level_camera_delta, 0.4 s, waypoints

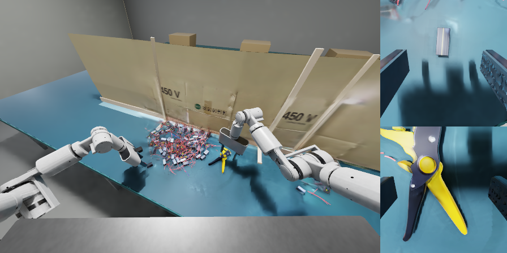R 242 689 488, 3 100 7, 74 2 -68, 80. L -284 677 429, 28 94 19, 59 -2 -80, 61. Base. Camera 768, 0 68 73, 100 0 0

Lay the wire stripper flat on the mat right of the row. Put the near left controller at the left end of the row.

R483506510500506500499 L508523505502507499496 B500500500
